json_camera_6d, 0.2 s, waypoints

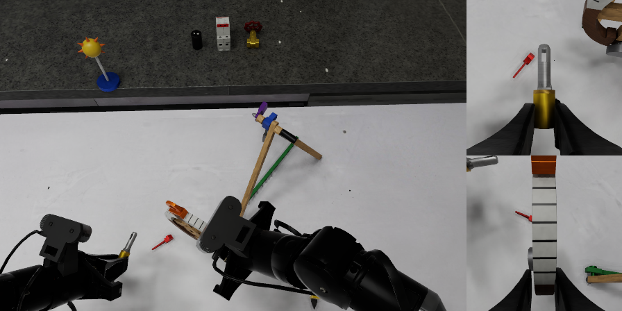R -21 144 531, -56 10 82, 48 -77 42, 14. L -199 184 539, 45 4 89, 89 11 -45, 15. Camera 710, 0 -48 -88
{"right": {"position": [-0.021, 0.144, 0.531], "rotation": [-0.675, -0.630, -0.384, 0.480, -0.770, 0.419], "gripper": 0.014}, "left": {"position": [-0.199, 0.184, 0.539], "rotation": [0.117, -0.993, -0.019, 0.887, 0.113, -0.448], "gripper": 0.015}}

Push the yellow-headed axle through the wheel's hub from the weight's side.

{"right": {"position": [-0.021, 0.144, 0.531], "rotation": [-0.676, -0.629, -0.384, 0.480, -0.771, 0.418], "gripper": 0.000}, "left": {"position": [-0.169, 0.223, 0.533], "rotation": [0.111, -0.991, 0.078, 0.803, 0.043, -0.594], "gripper": 0.000}}
